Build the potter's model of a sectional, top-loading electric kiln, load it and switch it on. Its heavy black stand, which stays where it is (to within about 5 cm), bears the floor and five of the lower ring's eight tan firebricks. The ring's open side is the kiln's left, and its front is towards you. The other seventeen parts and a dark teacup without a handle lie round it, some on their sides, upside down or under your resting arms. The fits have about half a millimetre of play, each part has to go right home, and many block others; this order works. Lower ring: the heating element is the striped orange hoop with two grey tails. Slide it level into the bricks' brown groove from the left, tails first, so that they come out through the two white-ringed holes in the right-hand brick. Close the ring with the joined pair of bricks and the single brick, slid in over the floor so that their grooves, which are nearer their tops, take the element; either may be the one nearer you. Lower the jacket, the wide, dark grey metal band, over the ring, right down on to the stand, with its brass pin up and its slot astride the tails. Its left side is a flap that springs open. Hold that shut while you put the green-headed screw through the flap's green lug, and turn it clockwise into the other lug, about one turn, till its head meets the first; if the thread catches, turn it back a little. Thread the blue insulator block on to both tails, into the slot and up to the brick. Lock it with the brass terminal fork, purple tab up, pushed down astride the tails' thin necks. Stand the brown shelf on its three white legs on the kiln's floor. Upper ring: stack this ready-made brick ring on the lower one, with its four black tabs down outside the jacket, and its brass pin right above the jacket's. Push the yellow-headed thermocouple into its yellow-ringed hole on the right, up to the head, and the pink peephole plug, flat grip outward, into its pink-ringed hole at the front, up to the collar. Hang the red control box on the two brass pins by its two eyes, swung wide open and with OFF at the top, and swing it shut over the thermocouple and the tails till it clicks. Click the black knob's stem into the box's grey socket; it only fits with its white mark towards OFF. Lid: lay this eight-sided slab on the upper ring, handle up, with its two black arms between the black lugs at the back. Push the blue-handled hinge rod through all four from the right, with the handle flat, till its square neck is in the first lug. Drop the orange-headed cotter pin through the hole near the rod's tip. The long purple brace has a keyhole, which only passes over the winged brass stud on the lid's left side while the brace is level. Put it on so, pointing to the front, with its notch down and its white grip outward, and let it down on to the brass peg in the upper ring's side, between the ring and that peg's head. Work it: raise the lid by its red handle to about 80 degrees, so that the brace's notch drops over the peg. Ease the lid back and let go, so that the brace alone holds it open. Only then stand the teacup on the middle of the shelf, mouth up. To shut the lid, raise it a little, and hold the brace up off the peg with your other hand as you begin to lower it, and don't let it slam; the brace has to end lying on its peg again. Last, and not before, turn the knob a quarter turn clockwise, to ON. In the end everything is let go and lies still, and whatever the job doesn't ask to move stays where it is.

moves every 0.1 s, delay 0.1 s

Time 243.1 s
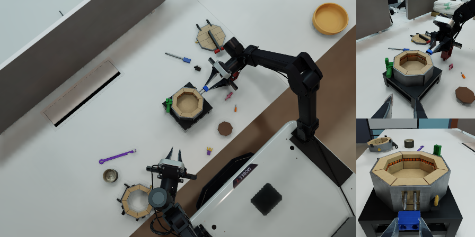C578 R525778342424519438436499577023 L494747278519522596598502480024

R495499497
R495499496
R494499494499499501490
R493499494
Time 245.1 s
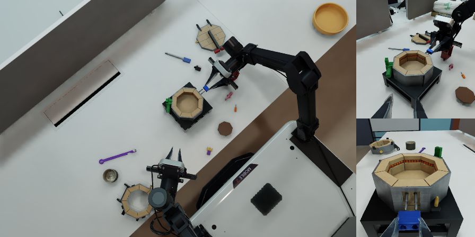C578 R526777342425517436435500576023 L494747278519522596598502480024

R501499501
hold
hold
hold
hold
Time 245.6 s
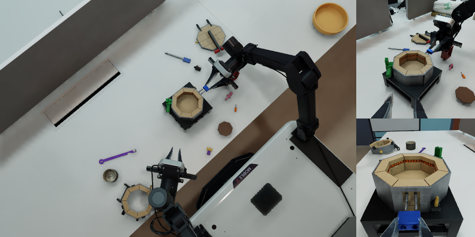C578 R526777342425517436435500576023 L494747278519522596598502480024

hold
hold
hold
hold
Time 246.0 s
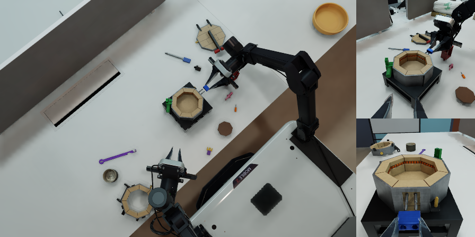C578 R526777342425516436435500576023 L494747278519522596598502480024

R500499500
R499499499
hold
hold
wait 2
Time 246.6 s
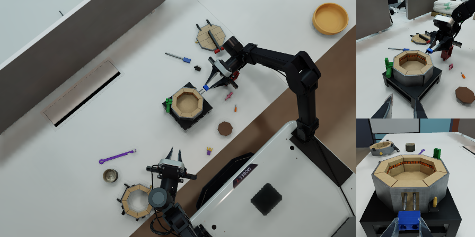C578 R526777342425515436435500576023 L494747278519522596598502480024

hold
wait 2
R499498500
R498498500
R498500499
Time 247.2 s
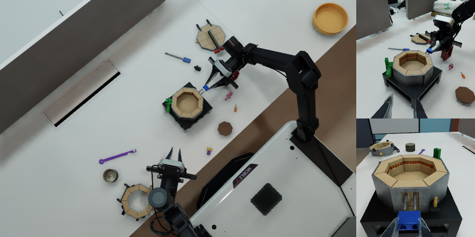C578 R526777342425515436435501576023 L494747278519522596598502480024

R499501499
R499501498
hold
R500499498
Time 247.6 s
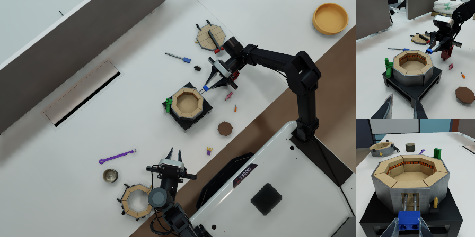C578 R525777342425515436435501576023 L494747278519522596598502480024

hold
R499499499
R498499500
R498499500
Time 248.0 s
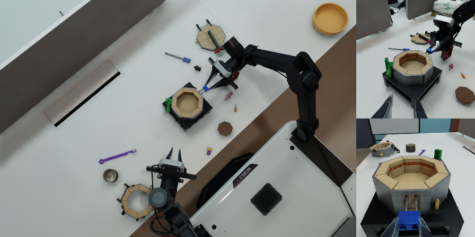C578 R525777341425515436435501576023 L494747278519522596598502480024

R498500501
R497500501
R497501501
R498502500
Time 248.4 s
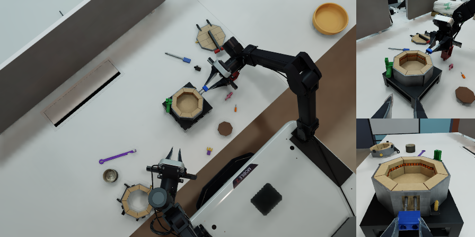C578 R525776341425515436435501576023 L494747278519522596598502480024

R499502499
R497502497
R495502495
R495501497
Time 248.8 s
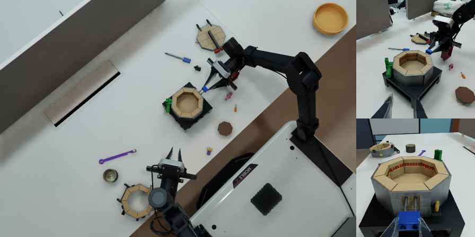C578 R524777341425515436435501576023 L494747278519522596598502480024

R495500497
R494500496
R495500497
R494499497
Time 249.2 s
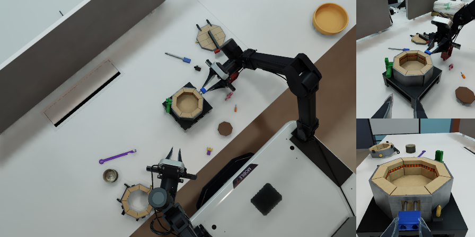C578 R522777339425515436435501576023 L494747278519522596598502480024

R494499496
R495499497
R495499497
R494499496
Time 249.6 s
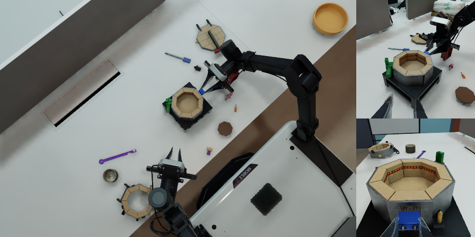C578 R521777338425515436435501576023 L494747278519522596598502480024

R495499497
R496499497
R497498496
R498498497
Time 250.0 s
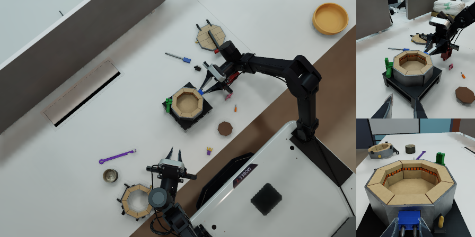C578 R520777337425515436436502576023 L494747278519522596598502480024

R498499498
R499498498
R499498498
R499498498
R499498498
R499498498
R499499498
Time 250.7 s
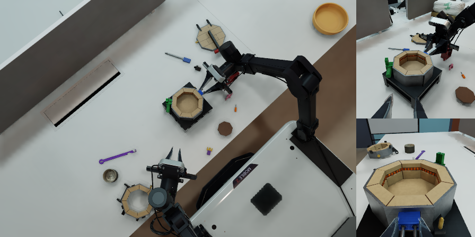C578 R519777337424516437436501577023 L494747278519522596598502480024

R499499498
R500498499
hold
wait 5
R500499499500499501524 L487498494497493499500
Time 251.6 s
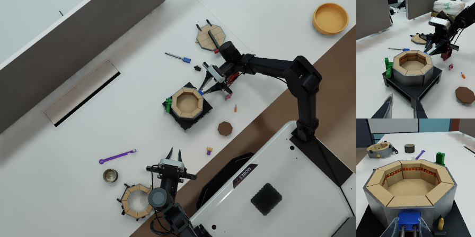C578 R519777337424516437436501577023 L494747278519522596598502480024

R500499499500500500524 L475496488495485498500
R500501501500500500515 L468495484494480497500
R500504505 L468497482494479496500
R508504512501502498500 L468499480494479496500
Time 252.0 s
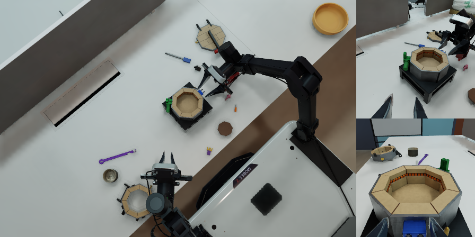C578 R519775335426514434434501575045 L485746273503527596600500497024

R515503518502503498500 L468498479494479496500
R525498519500506496500 L468498477494479496500
R530493514499508495500 L469498476495479496500
R530485505498513493500 L471499475495480497500
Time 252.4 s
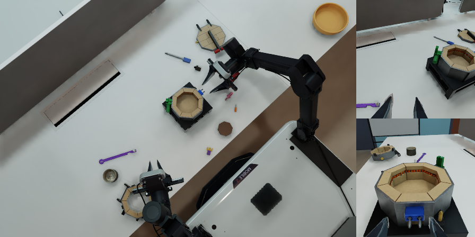C578 R525772339424515437437502577045 L473745265479534591597497524024

R528483499496516491500 L473499474495480497500
R515490503498513492500 L482499482497486498500
R512494503497515491500 L482499481497486498500
R517495500496520488500 L479498476496483497500
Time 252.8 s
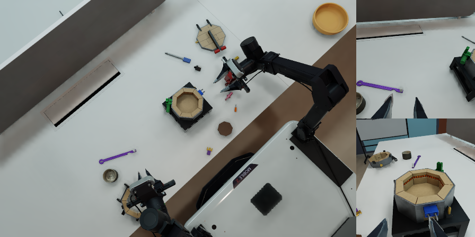C578 R535764337417517447447509585045 L464745257461540583589496545024

R517491498496522488500 L475498470496479497500
R514492500495523489500 L477499469496478497500
R512498498494524488500 L479500468496478497500
R509499497494524488500 L480499467496478498500
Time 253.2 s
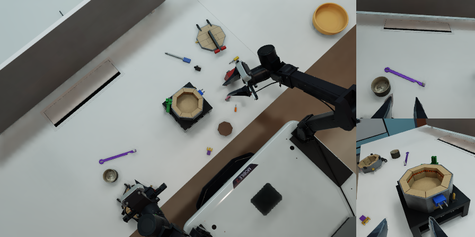C578 R542759332410524464468519593045 L456744246443545568575496566024

R506502497494524488495 L481499466496478498500
R505506496494524488495 L483499466496478498500
R503510495494525488500 L485499466496478498500
R501511495494525488500 L487499465496478498500
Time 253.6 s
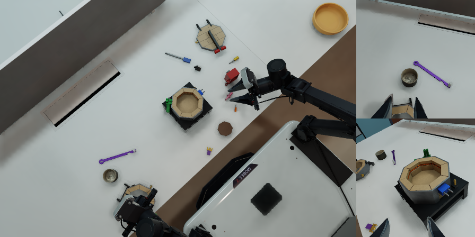C578 R544757325407533483493528596041 L449744234428550549555498583024

R499513496494526488500 L492499477497486499500
R499514496494526488500 L497500490499494500500
R498516495494527489500 L499499497
R497516495495527489500
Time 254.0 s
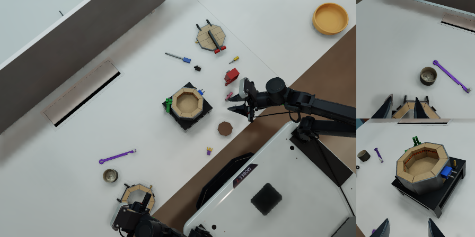C578 R543760318411545501519535592041 L447744227422552536542501591024

R495516494495527490500
R493516494496527490500
R492516494497527491495
R492516494497527491495
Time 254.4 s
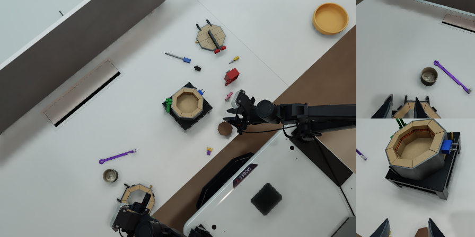C578 R540766309420558517545538581040 L447744227422552536542501591024

R491516493497527491500
R491516492497527492500
R491517491498527492500
R492517491499526492500
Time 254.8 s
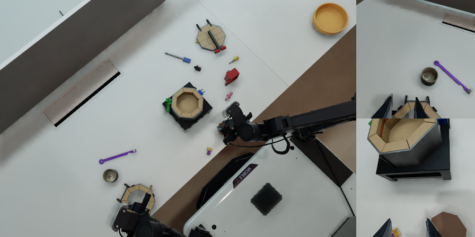C578 R536773301435569530568536564036 L447744227422552535542501591024

R492516490499526492500
R492516490500525492500
R492516490500525492495
R492516491501524492495
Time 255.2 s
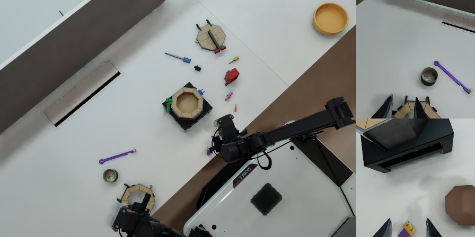C578 R532779291454580539586530541035 L447744227422552535542501591024

R493515491501524492500
R494514490501523492500
R496514489500522491500
R497512490500520491500
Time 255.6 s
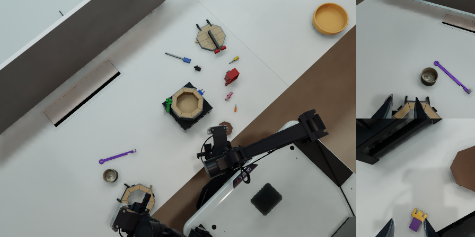C578 R527785283475587543597520515032 L447744227422552535542501591024

R500508498502514494500
R500506499503512495500
R498505498503512495500
R499507498503512494500
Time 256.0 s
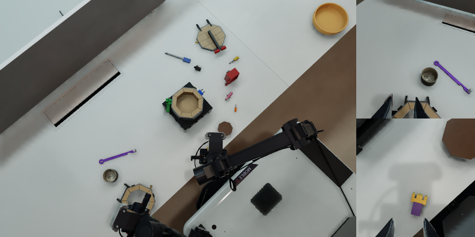C578 R526788277490591541599512497032 L447744227422552535542501591024

R501505503504508495500
R501504504504507496500
R500503504504507497500
R501504503504507496500
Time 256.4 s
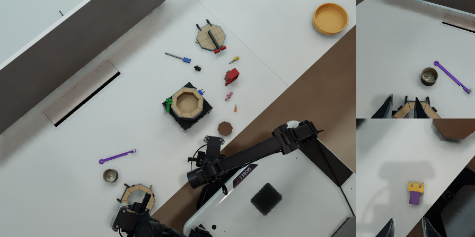C578 R526790274500592539599506486032 L447744227422552535542501591024

R501503503504507496500
R500503503504507496500
R500503505505505497500
R501503508506503498500
